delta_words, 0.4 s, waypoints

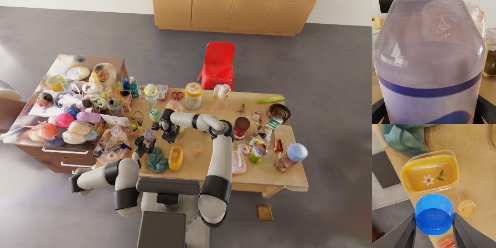R -61 992 554, 0 100 0, 38 0 93, 35. L -195 1069 611, 49 -1 87, 87 -1 -49, 66. Camera 1263, 2 83 56, 100 -2 0

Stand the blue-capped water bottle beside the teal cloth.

R right 18 down 23 near 8 ccw 1 close 35 L left 8 down 10 near 1 tipnear 1 ccw 3 tipleft 1 close 41
